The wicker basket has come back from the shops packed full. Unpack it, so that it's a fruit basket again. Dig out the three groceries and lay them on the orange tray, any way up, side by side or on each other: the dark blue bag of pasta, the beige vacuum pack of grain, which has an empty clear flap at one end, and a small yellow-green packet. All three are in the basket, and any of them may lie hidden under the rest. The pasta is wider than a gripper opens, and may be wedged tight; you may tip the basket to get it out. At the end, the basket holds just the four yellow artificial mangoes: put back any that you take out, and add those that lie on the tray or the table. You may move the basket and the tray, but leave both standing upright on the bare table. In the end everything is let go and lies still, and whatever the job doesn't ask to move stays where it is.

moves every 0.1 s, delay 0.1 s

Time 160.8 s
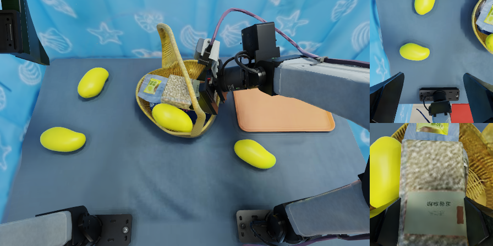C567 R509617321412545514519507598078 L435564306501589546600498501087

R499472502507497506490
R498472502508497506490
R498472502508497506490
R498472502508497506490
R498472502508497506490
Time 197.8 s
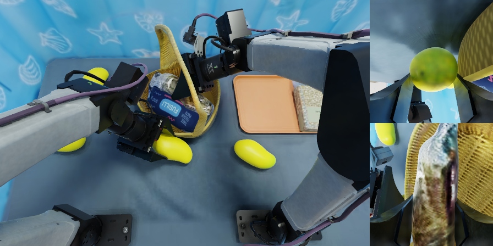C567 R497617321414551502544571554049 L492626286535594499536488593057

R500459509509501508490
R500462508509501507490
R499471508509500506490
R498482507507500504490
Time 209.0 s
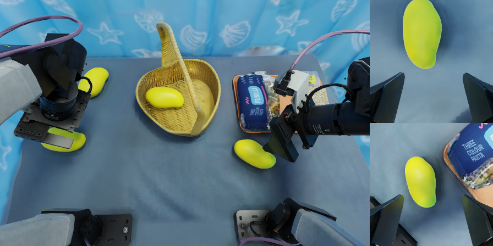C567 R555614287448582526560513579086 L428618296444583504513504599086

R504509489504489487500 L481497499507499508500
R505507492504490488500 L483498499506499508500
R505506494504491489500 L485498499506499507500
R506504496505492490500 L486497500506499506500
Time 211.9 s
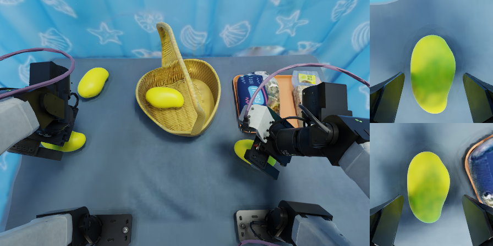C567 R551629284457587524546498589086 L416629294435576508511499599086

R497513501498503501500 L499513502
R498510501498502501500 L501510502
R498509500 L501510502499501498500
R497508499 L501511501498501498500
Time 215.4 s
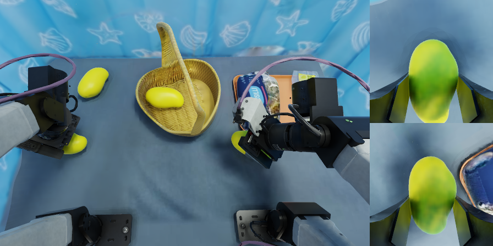C567 R546626287456585529551497586057 L417631292440579509522505597063

R483454541522504503490 L509476517506515499490
R487458538520504503490 L507477516506512500490
R484457539519503505490 L508479516505513500490
R481457540518502507490 L509479516505515499490
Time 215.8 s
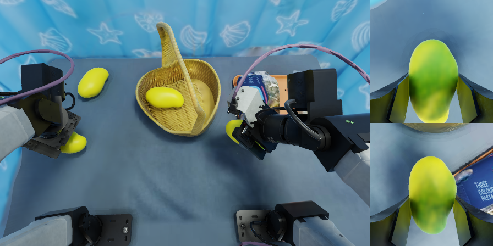C567 R541619294454580538553490584057 L418628293443580515533506594063

R475453543519501509490 L510477517506517499490
R479457539518501509490 L509477517507515499490
R476460539514499511490 L509478517506515499490
R471461540511497513490 L511479517506516499490
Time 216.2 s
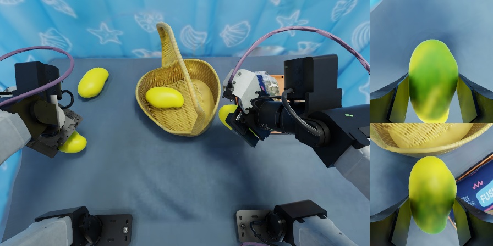C567 R536613301450574545555486583057 L420626293447582521545506589063

R464458543510495516490 L512477517506518499490
R461457545510493518490 L512475518506519499490
R460457545510492519490 L513475517506520498490
R459457545509491519490 L513475516505520498490
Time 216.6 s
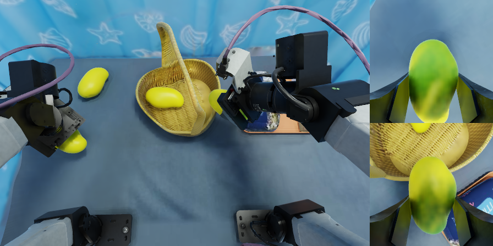C567 R528608311441568543554494584057 L422624294453584527559507581063

R468462534509493515490 L511477516506515499490
R468466534512492515490 L511475516506516498490
R467470537515491515490 L512474515506518498490
R467473539516490514490 L512474515506517498490
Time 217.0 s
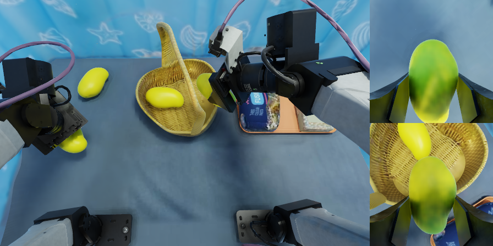C567 R520606319431560540550499586057 L425623295459585533570506571063

R466480540520489512490 L513472515506519498490
R466484541524488511490 L515472514505521497490
R471484535524489509490 L513474513505518497490
R476495531521490506490 L514473513506519497490
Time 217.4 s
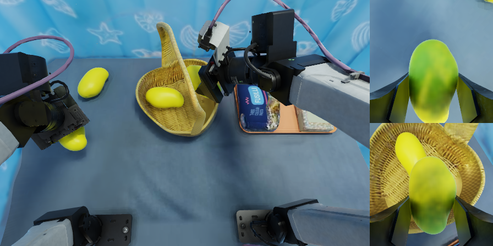C567 R512609328424552540544495590057 L428620297468586539582504558063

R480505527520491503490 L514472513506520497490
R482508522517491501490 L512473512506518497490
R487517514511493496490 L514470514507519497490
R491520510507494492490 L517470515507520497490
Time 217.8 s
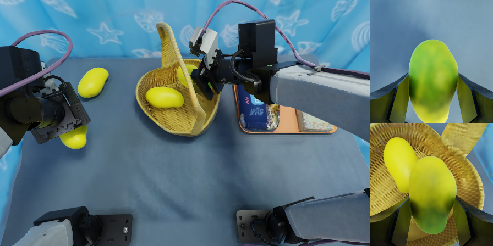C567 R508617332422550539539489592057 L431617299478587543590502543063

R494513509506496492490 L516471514507517497490
R499512510504498487490 L523469518509518496490
R502508512502500482490 L531467521511521495490
R503506514501501480490 L539465526513521493490
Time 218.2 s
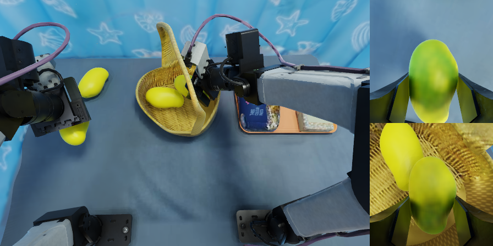C567 R507625332429561535534487593057 L436613302489587549596498527063

R505508513500502479490 L545463528514522492490
R508509509500502481490 L540466526514518493490
R508510509499503481490 L542467526513517492490
R506508510499502482490 L542468525513516492490
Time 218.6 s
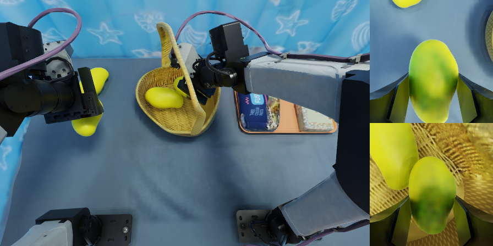C567 R508629332441573533534485593057 L445609306501584554599492512063

R504504512501501484490 L540468527513515492490
R503501512501501486490 L536468526513513493490
R504502510501501487490 L532469525513511493490
R505502509501501489490 L529470523513510494490
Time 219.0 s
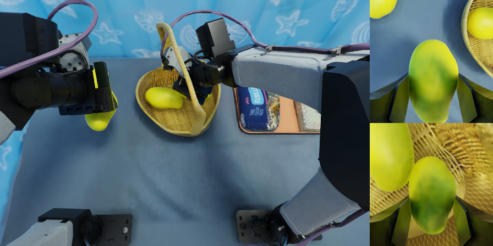C567 R508631334451581532533483593057 L454606309511583555599487499063

R505503508501501490490 L525470522513509494490
R505503507501500491490 L523471521513508494490
R505503507501500493490 L519472520512507495490
R505503507501500493490 L519472519512506495490
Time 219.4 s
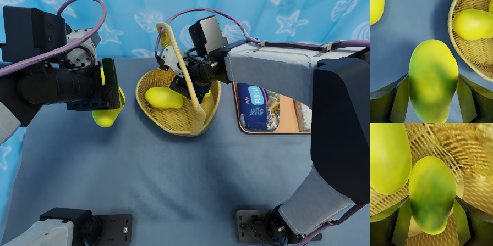C567 R508631334455584532533482593057 L458605310516582555599485494063

R504504507501500493490 L520472519511507495490
R504505508501500493490 L520472519511506495490
R503504508501500494490 L517474517511505495490
R502502509502499496490 L513476515510504496490
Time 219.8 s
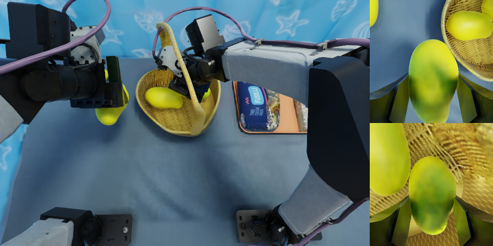C567 R508632335458585532532481593057 L460605311518581555598484491063

R502503508502499497514 L512476515510503496490
R502503507502499497513 L511476515510503496490
R502502507502499497512 L511476515510503496490
R501499507503499498500 L511476515510503496490
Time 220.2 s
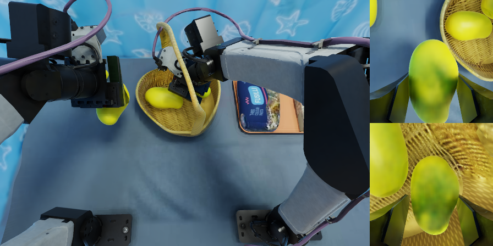C567 R508633335460586532533481593069 L460605311518581555598484491063

R500496508503499498500 L511476515510503496490
R500496507503499498500 L510478513509503496490
R499496507503499499500 L508484509507502497490
R499496506 L504491504504501498490
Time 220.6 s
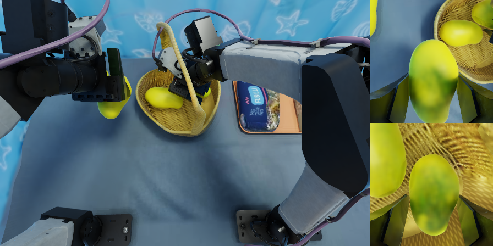C567 R509633336461586532532480593069 L462600315522577560598482488063

R498496505 L502495501
R498497504 L500496500
R499498502 L500497499
L500497499
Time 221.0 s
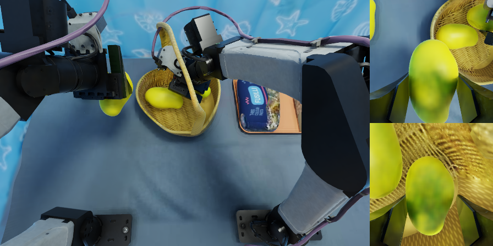C567 R508632337461586534531478592069 L463599315523576561597481487063

L499498500
hold
hold
hold
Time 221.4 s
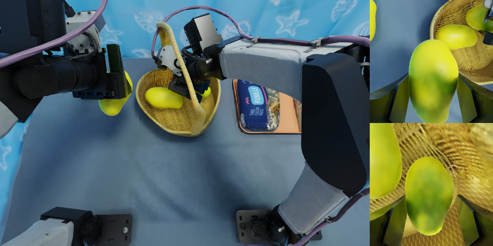C567 R508632337461585534531478592069 L463599315523575562597481486063

R494493502503498507500 L502499502501500499490
R489486505506496513500 L505498504502501499490
R488479503508494520500 L509498505503502497490
R488473499509493524500 L513499505503503496490
R493462495509493527500 L519500506503504494490
R493451495510493529500 L523503505502505492490
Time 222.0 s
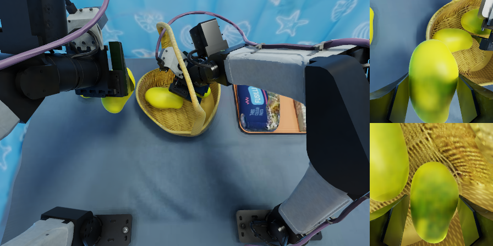C567 R507632336447578534531481593069 L466597317527572564596480483063

R499449486506495527500 L531507505502507489490
R506453476501496524500 L537512505502509487490
R505465477499497518500 L530516503500508490490
R511469474496499515500 L530521502498508490490
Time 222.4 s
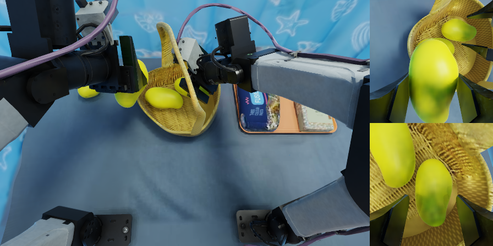C567 R509620332432564536533483593069 L476595319540564565592472473063

R516473470493501512500 L531522502498509489490
R521475466491502510500 L532523500498509489490
R527476464492504506500 L533526498498510489490
R530480462492505503500 L533526498498510488490
